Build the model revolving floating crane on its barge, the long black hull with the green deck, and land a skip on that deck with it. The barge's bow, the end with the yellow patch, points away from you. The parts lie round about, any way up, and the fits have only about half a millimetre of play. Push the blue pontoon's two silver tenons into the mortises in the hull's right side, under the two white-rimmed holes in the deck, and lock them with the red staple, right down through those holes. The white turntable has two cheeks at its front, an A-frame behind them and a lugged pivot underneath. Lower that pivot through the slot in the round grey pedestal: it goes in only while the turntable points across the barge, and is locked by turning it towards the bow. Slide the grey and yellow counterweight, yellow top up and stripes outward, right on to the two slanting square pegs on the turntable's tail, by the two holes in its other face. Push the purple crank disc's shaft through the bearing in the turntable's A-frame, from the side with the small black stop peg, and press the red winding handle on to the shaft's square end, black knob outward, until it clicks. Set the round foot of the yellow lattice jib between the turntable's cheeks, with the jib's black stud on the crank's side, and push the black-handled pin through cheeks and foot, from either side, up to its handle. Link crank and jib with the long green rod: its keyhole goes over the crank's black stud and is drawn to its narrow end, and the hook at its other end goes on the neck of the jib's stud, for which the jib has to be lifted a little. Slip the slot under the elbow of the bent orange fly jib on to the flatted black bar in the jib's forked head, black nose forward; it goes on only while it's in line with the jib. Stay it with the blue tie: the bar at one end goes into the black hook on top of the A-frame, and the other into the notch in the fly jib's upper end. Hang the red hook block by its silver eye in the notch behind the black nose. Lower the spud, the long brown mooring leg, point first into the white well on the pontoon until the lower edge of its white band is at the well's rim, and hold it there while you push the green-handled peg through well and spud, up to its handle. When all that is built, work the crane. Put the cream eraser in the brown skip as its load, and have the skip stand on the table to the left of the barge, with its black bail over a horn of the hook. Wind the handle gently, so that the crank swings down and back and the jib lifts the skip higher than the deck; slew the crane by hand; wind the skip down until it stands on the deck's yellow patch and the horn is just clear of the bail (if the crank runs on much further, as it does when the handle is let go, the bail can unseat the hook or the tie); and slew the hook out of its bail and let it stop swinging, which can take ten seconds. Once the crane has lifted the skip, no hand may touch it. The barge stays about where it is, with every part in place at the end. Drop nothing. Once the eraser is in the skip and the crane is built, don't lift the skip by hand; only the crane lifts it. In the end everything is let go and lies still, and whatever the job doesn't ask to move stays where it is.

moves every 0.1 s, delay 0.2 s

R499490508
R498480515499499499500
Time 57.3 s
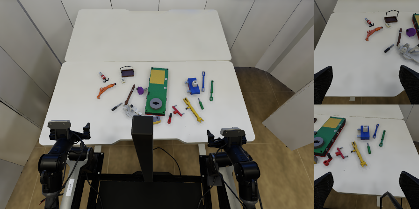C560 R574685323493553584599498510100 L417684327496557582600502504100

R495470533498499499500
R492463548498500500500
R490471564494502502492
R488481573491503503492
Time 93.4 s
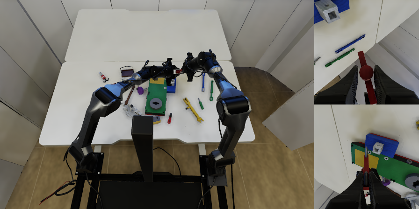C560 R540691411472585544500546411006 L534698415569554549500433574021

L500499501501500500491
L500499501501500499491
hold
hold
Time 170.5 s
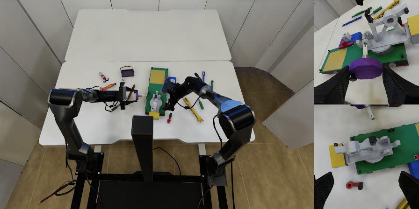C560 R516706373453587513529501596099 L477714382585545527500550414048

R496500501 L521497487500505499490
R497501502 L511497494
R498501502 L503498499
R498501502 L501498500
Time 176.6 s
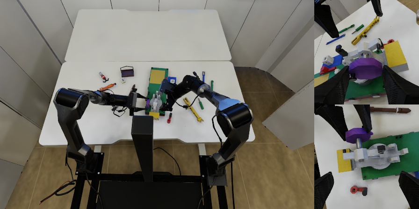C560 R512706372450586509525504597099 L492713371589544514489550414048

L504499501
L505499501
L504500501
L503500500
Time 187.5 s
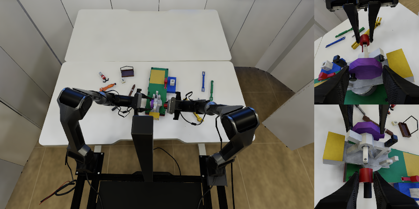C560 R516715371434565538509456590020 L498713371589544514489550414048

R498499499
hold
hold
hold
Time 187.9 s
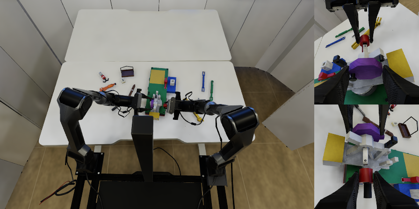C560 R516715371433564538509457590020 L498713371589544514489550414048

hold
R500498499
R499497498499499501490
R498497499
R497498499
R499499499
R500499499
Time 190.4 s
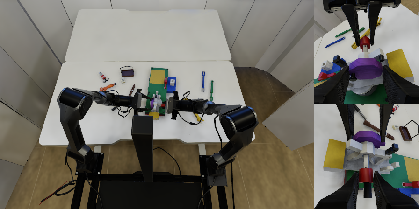C560 R513714370432564537508457590020 L498713371589544514489550414048

R498499500
R495499500500500501490
R492499500
R490499500
R491499500
R492498501
R491498501
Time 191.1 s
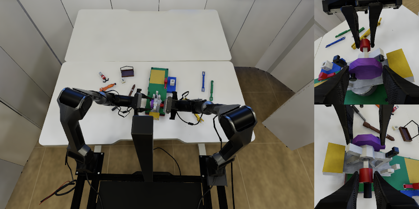C560 R511714371432564537510458590020 L498713371589544514489550414048

R492499500
R492499501
R491499501
R492499501
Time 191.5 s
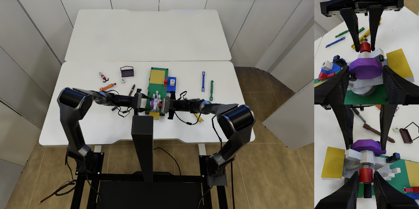C560 R509714371432564537509458590020 L498713371589544514489550414048

R495500501
R497499500
R497499500
R497499500
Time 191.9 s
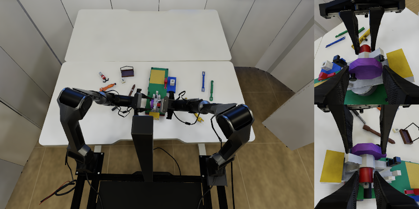C560 R507714371432564537509458590020 L498713371589544514489550414048

R497499500
R497499500
R497499500
R497499500
R500499500
R502499501501499499490
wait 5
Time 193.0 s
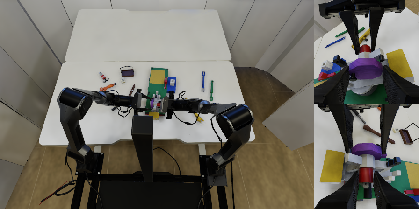C560 R507714371432564537509457590020 L498713371589544514489550414048

hold
hold
R501500500500500500514 L500500500500500500514
R500500500500500500512 L500500500500500500512
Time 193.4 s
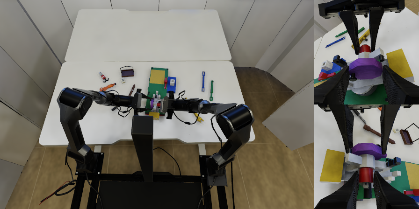C560 R507714371433564537508457590020 L498713371589544514489550414048

R504496497500500500508 L494498499500500500507
R507494494 L489496499
R508493494 L487495499
R510495493 L486493498
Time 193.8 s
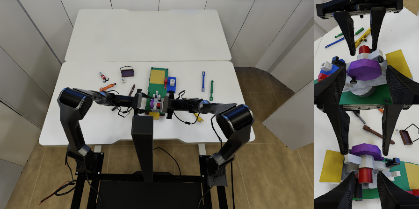C560 R507713371432564537508457590031 L498713370589544513488550414059

R510498493 L487493497
R510498493 L488493497
R510498493 L488493497
R510497493 L488493497
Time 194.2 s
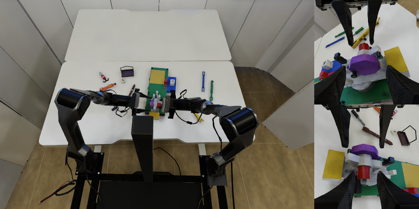C560 R509710370432563537508456589031 L495712370589544513488550414059

R509499493 L489494498
R506501494 L492495498
R504502496 L494496498
R504503496 L495497498
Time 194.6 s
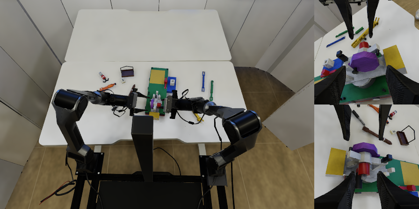C560 R511709369432563537508456589031 L493711370589544513488550414059

R504503497 L496497499
R504503497 L496497499
R503502497 L496497499
R501501498 L496498499
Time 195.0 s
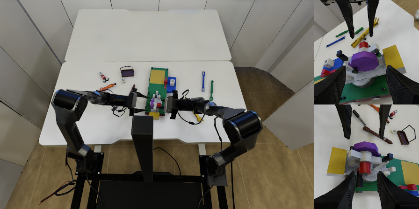C560 R512709369432564537508456590031 L492711370589544513488550414059

L498499500
hold
hold
hold
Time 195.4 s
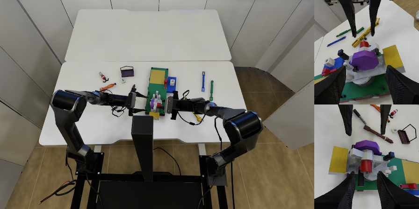C560 R512709368432564537508457590031 L491710370589544513489550414059

R506499507501504499500 L498495499498496499500
R512497513503509499500 L497491498496493499500
R525496516503516498500 L493486498493487497500
R537497516503522498500 L490484499490483497500
R552503505500529497500 L485482498487477495515
R562509495498533497500 L482480497485474494515
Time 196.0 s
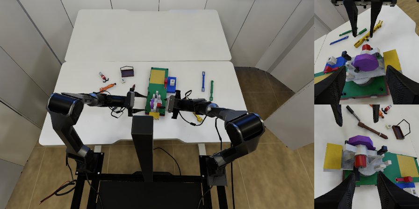C560 R516708370436563544516455588031 L490706368589542518497546411059

R568519486492535496500 L478480496483472492523
R569525482488535496500 L475481495482471490517
R563526490484535496500 L473484494483471489518
R557524499482533494500 L473487493484472488511
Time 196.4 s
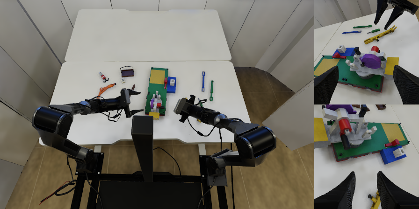C560 R535711367457567561545457579031 L484699366584540536525531408085

R550519509479532493500 L475492493486476489505
R545515514476530492500 L477495493487479490500
R536513513471525492500 L482498495490484492500
R530513509468523494500 L486500496492487493500
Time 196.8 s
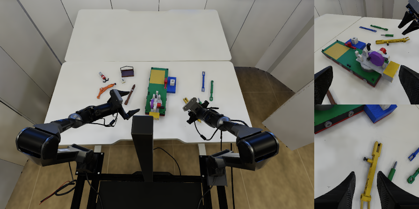C560 R554717367484580558570467564031 L475694364576537554554511417099

R521512502467518496500 L492501498495492496500
R515511496466515499500 L496502500497496499500
R506511492468510501500 L498502501
R500513490471507504500 L499502501
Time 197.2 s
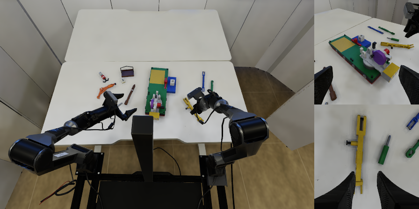C560 R564720371501595532584482552031 L471693362571536560565500424099

R498521491479503504500
R497528493486501503500
R497522496492500501500
R498512499496500501500
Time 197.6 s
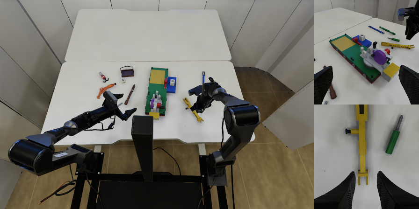C560 R565725369500600505588498547031 L470693362570537561566499425099

R498505501
R498503501
R498503501
R498503500
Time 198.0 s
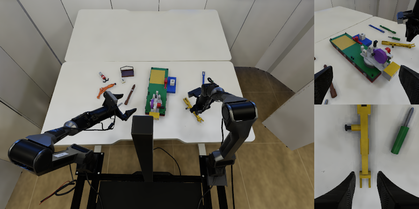C560 R565729368500600500589500546031 L470694362570538561566499425099

R499502501
hold
hold
hold
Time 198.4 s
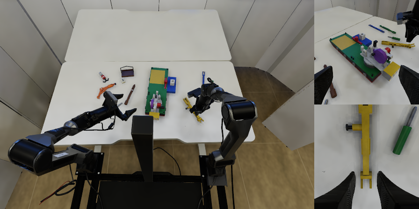C560 R564729368499600499588501547031 L470694362570538561566500425099

hold
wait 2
R500509500
R499516500
R500517499
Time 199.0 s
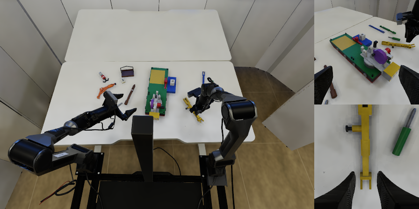C560 R564730368499600500588501547031 L470693362570537561566500425099

R500517497
R500516496500499499500
R500514496
R500513495
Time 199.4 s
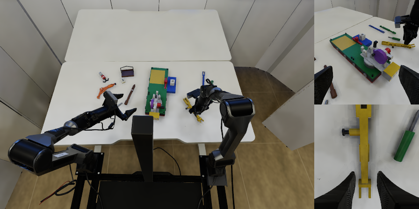C560 R564734370499600501588501547031 L470693362570537561566500425099

R500511495
R500510495
R500510495
R500510495
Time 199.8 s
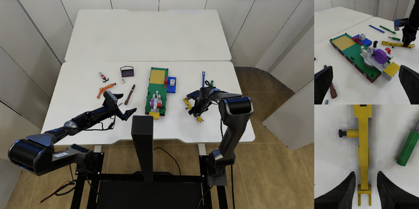C560 R564738370498600501588501547031 L470693362570537561566500425099

R500508495
R500505495
R500503495499500500469
R500503494499500500469
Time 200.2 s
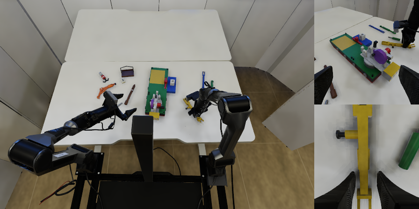C560 R564740370498600501588501547031 L470693362570537561566500425099

R500503494499500500484
R500503494499499499489
R500502495499500499489
R501503495499500499489
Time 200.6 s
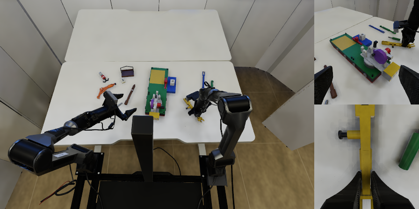C560 R564740370498600502588501547012 L470693362570537561566500425099

R500503494
R500502495
R500502495
R500503495
R500503495
R500502495
R500502495
R500502495
R500489498 L504502506501503502500
R500476501500500500490 L508504512502505505500
R489466514502504499490 L514511521503510509500
R477459528505508499490 L518518527504513511500
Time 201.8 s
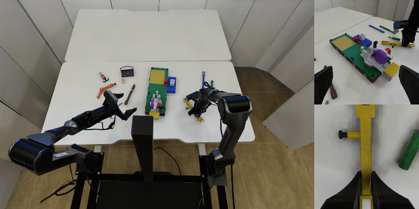C560 R564739370499600501588500547012 L471693363570538560565501424099

R462459540508513498490 L521528533505518513500
R454462545510515498490 L521536537506520514500
R447466542510517499490 L518541534506520513500
R444470538509519500490 L515542530506519511500
